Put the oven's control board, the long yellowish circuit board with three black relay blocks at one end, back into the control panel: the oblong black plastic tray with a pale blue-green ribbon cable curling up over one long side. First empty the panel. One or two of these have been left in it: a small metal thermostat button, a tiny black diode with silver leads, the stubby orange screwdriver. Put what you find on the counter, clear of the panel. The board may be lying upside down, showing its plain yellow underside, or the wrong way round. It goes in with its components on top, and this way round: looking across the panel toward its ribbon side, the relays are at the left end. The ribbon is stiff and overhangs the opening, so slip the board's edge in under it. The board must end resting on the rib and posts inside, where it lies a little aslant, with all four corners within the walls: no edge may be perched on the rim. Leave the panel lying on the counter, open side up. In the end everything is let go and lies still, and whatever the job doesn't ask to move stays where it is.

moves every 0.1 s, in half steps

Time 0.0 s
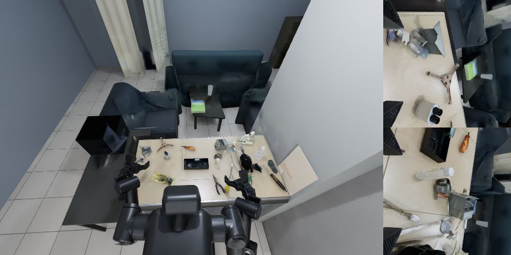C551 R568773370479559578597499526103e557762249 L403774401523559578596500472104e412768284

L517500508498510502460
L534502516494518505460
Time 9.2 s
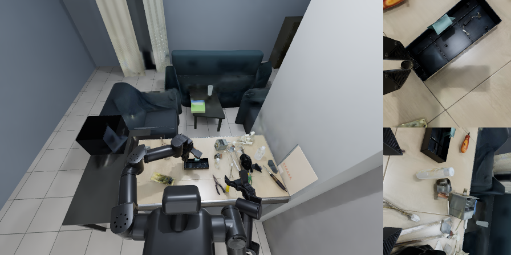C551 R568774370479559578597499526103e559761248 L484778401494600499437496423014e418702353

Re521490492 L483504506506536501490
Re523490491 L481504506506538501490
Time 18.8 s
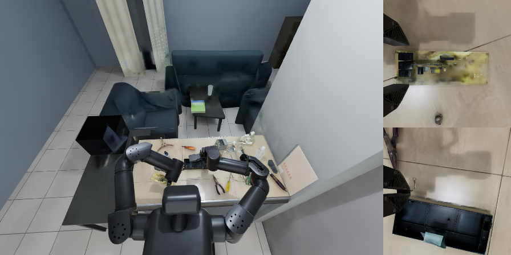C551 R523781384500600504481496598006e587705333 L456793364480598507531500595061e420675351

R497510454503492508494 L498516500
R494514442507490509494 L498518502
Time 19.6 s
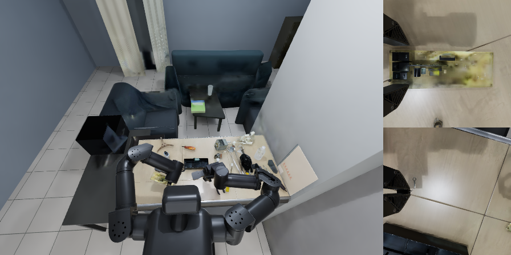C551 R521787364487598515470482593006e600711318 L455799364480598507531500595057e419680353

R496548444509490507494e523528453 L500504502500500500465
R495554456502494504494 L498502500500500502474
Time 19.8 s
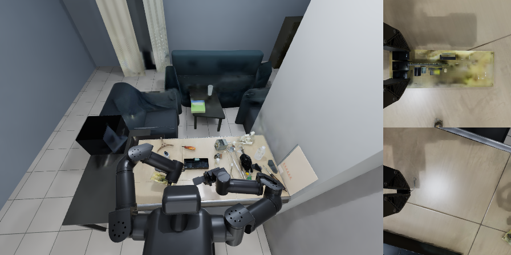C551 R521790361485597518468478592006e602713314 L455799364480598507531500595043e419681353

R499554472 L498502500500500502485
R499544492 L498502500500500500484
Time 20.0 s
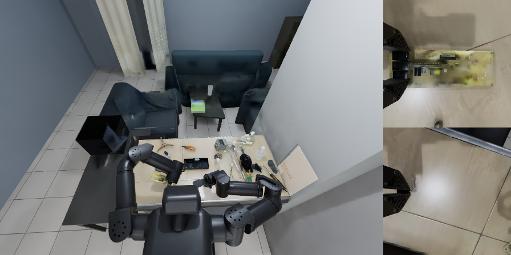C551 R521796358484597517467478592006e602715313 L455799364479598507532500595043e420681353

R497536494 L498502500500500500484
R498520498500498500514
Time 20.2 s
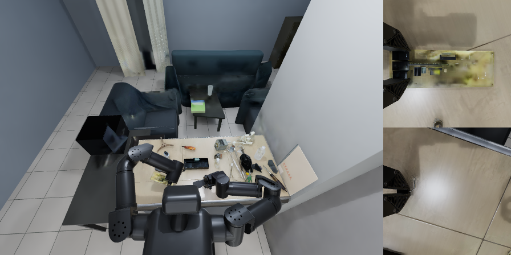C551 R521799357484597517467478592007e602716313 L455799364479598507531500595043e420681353

R498508498500498500514
R500504498500500500511
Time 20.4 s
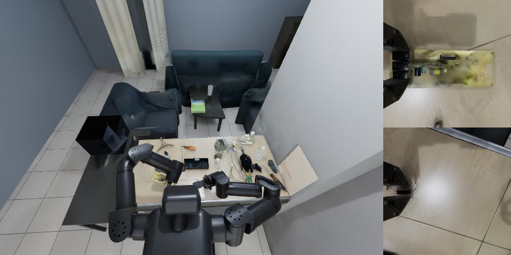C551 R520800357484597517466479592016e602716313 L455799364479598507531500595043e420681353

R498500500500500500505
hold
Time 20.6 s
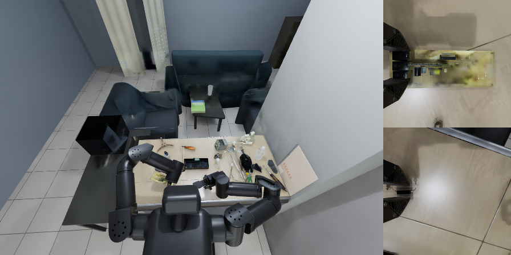C551 R520800357484597517466479592019e602716313 L455799364479598507531500595043e420681353

hold
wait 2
L498490500
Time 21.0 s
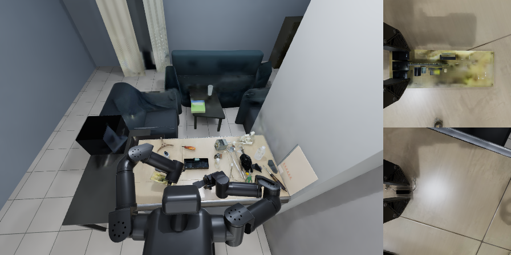C551 R520800357484597517466479592019e602716313 L455799364479598507532500595043e420681353

L498480500
L500458502
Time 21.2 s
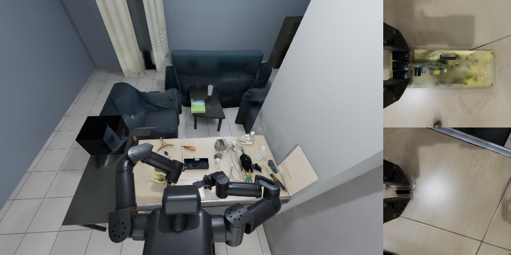C551 R520800357484597517466479592019e602716313 L455797364479598506532501595043e419679352

L502446504
L505452508
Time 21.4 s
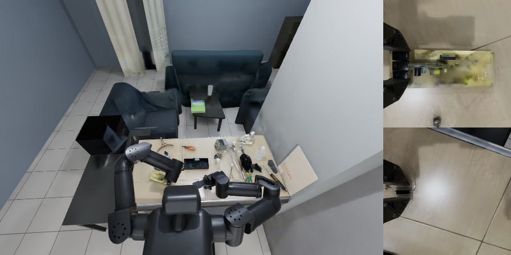C551 R520800357484597517466479592019e602716313 L455792364479598506532501595043e419675351

L503460506
L502466504
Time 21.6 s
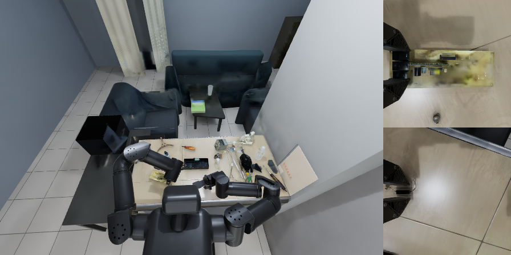C551 R520800357484597517466479592019e602716313 L455789364479598506532501595043e418673350

L502470504
L502476504
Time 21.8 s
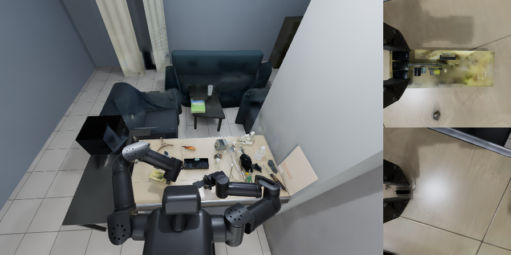C551 R520800357484597517466479592019e602716313 L455786364479598506532501595043e417671350

L502480504
L502482504
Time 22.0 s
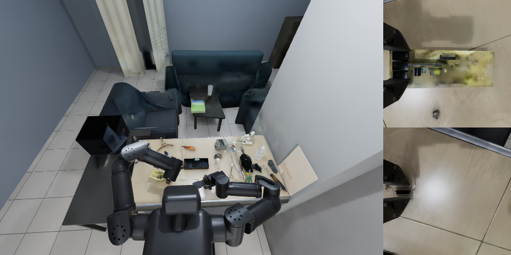C551 R520800357484597517466479592019e602716313 L455785364479597506532501595043e417670349

L504482502
L504484502
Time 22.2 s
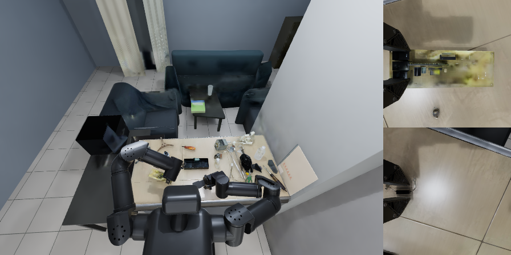C551 R520800357484597517466479592019e602716313 L455784364479598507532501595043e417669349

L502484502
L502486502
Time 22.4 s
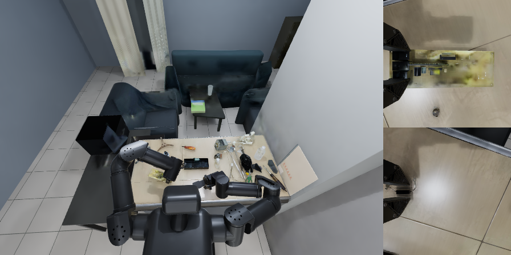C551 R520800357484597517466479592019e602716313 L455783364479597507532501595043e417668349

L502490502
L502494502
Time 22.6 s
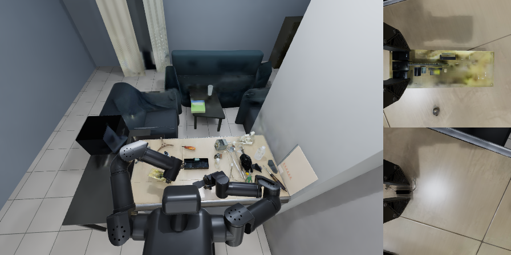C551 R520800357484597517466479592019e602716313 L455782364479598507532500595043e417668349

L502496500
L502496502
L502496502
L502496502
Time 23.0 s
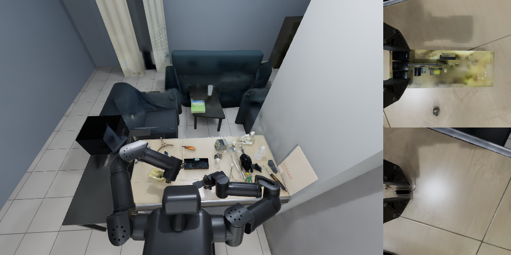C551 R520800357484597517466479592019e602716313 L455782364479598507532500595043e417668349

hold
hold
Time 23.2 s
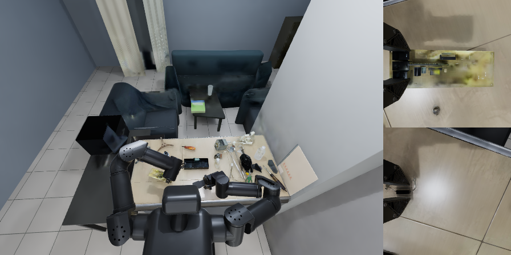C551 R520800357484597517466479592019e602716313 L455782364479598507532500595043e417668349

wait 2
R500488500 L504500502502490498490
R500476500 L506500503504480496490
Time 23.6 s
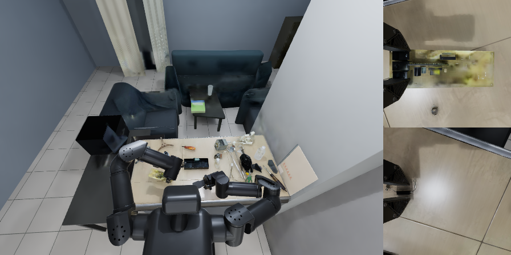C551 R520799357485597516466479592019e602716313 L455781365479598507527499596043e416669349

R506454501 L513500507505472493490
R514438502 L515500508507466493490e511510505
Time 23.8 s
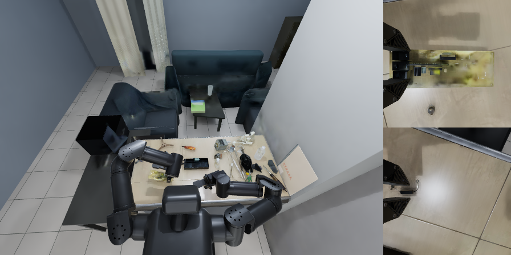C551 R521794356485598516466480592019e603714312 L456781365481598507516496599043e416670350

R531436505504502500500 L517502510507464493490e516500502
R545440505504504498500 L514500517508462495490
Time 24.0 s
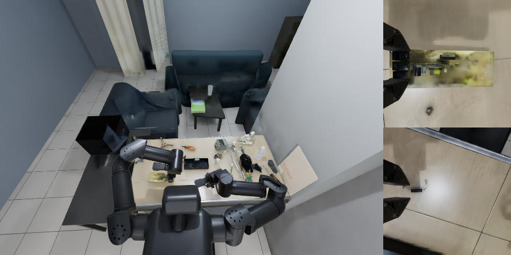C551 R525788356485598517467479592019e606710310 L458781366482598507502493600043e418671350

R557454502 L510500517506466495490
R563462505 L509502513504470496490
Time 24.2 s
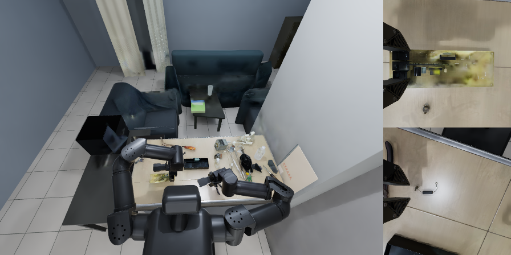C551 R530784356486598517467479592019e609706304 L459781367484598506490492599043e418671350

R557474504502504500500 L507502509504476496490
R559480504502502500500 L506502513504476498490e510486497
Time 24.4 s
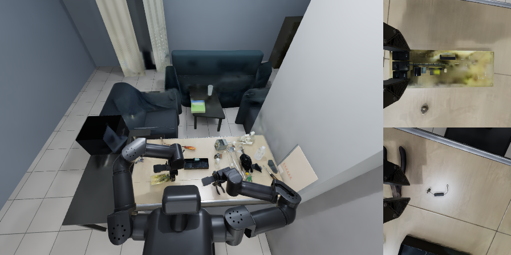C551 R535782357486598517468479592019e611704300 L460781367485599506483491598043e419671350

R564482501500496502500 L505500511504472498490e512488497
R567484505500498502500 L504498516504476500490
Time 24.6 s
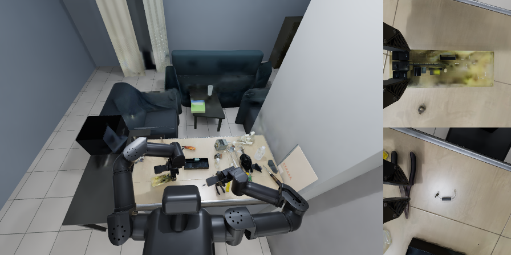C551 R542780356485597516466479592019e614699291 L461781368485599505471491595043e420669350

R539490506 L506500515504472498490
R512494503 L510502515504464496490
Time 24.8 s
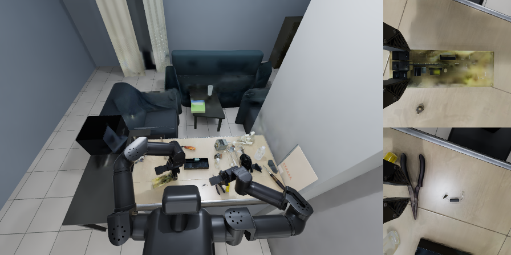C551 R545779356485597517466479592019e615698288 L463781369487599504460491591043e421669349

R498496502 L508500519504462498490
L508500519504462498490e494512505
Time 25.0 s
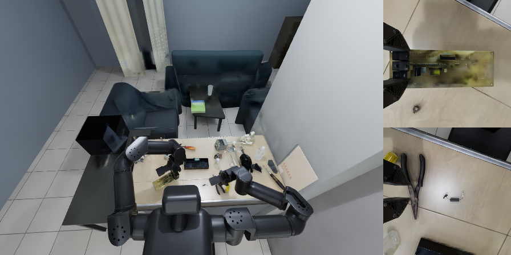C551 R546779356485597517466479592019e615698288 L464780371487599503448490585043e421668349

L508500519504462498490e489518505
L511504513500462496490
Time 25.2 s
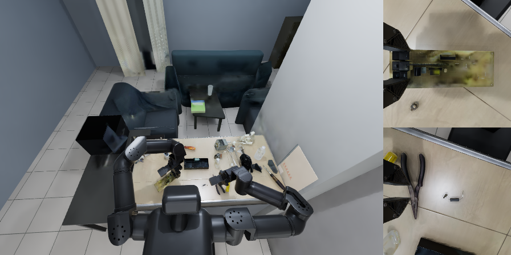C551 R545779357485597517466479592019e615698288 L466780372489599502436491576043e420670350

L510504515500462496490
L508502517502462498490
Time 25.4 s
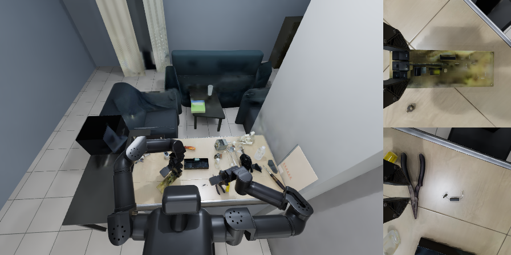C551 R545779357485597517466479592019e615698288 L467780373490600500428493569043e420670350

L506500517502462500490e486516504
L506500517500462500490e480522504
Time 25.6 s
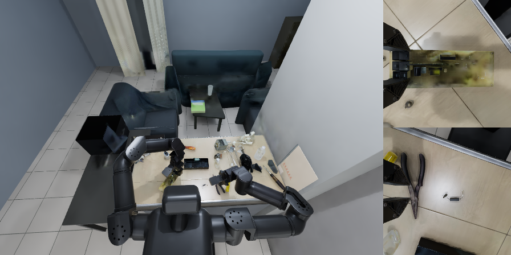C551 R545779357485597517466479592019e615698288 L468780375490599500417492555043e419671350

L511504511498460496490
L511504513500462498490
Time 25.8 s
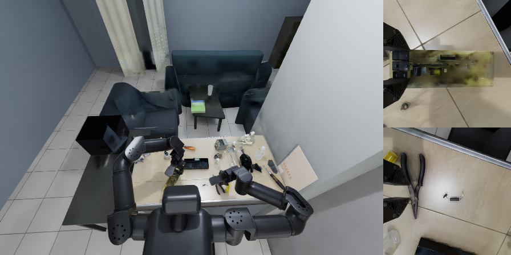C551 R545779357485597517466479592019e615698288 L470780376492600497410494543043e417672350

L506504513500462500490
L506502513498462500490e478520502
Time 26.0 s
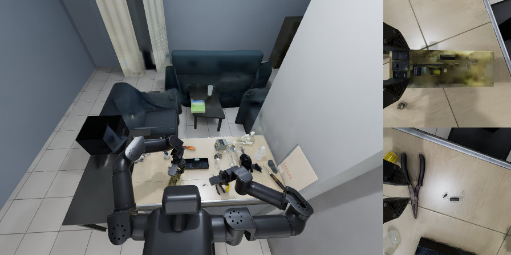C551 R545779357485597517466479592019e615698288 L471780378493600496405494530043e417673350

L506502513498462500490e476526503
L513504509496462496490
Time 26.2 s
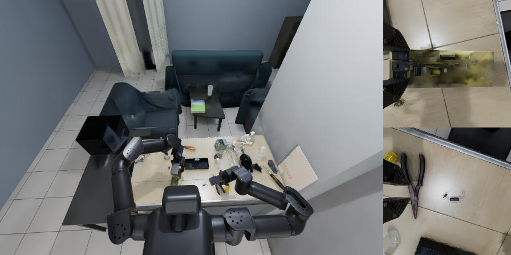C551 R545779357485597517466479592019e615698288 L472780379493600495402494519043e415675351

L513502507496462498490
L511502509498462498490
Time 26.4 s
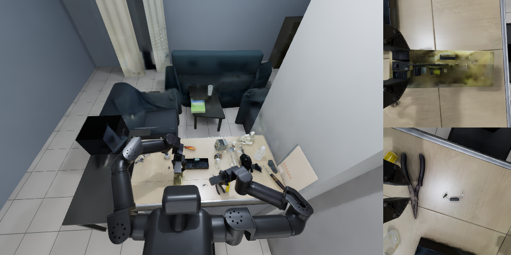C551 R545779357485597517466479592019e615698288 L474780380496600493400496501043e414676351

L507504509498464500490e484516500
L505502509496462500490e484520502
